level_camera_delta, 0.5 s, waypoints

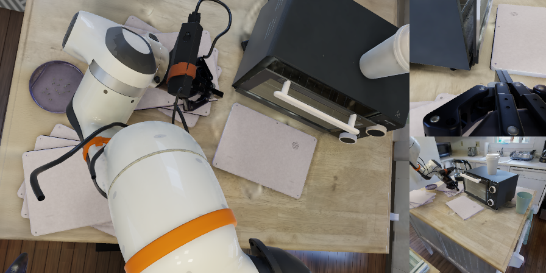R 214 686 159, 88 44 -17, -19 0 -98, 2. Camera 735, 26 96 8, 97 -26 0

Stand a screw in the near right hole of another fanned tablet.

R500504500500500500498
